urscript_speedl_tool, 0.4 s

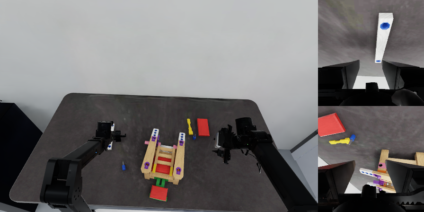R 278 714 378, -40 85 34, -31 23 -92, 55. L -249 828 500, -3 76 65, -100 2 -6, 41. Camera 886, 1 75 66, 100 -2 0

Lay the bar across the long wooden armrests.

speedl(in_tool([0.000, 0.000, 0.000, 0.00, 0.00, 0.00]), a=5) # right
rq_move(93) # right
speedl(in_tool([-0.007, 0.032, 0.052, -0.05, -0.07, -0.01]), a=5) # left
rq_move(139) # left
